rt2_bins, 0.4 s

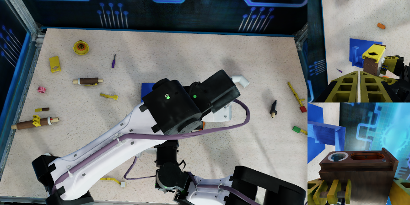R 287 -2 155, 100 -1 0, 0 18 98, 76. L 289 -47 273, 50 -15 -85, -87 -8 -49, 0. Camera 34 34 826, 43 1 -90, 4 -100 1

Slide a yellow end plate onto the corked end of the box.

0 128 128 128 128 128 128 159 128 127 117 128 128 128 255
